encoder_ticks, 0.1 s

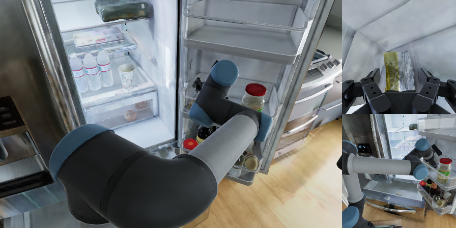R joints -241 -79 94 -141 -66 7, 532 -475 612, 61 -25 -75, -72 -56 -40, 70. Camera -122 1 1172, 69 -34 -63, -43 -90 0
-695,1155,3123,448,1303,2123,70

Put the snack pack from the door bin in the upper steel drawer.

-697,1161,3115,461,1312,2134,45
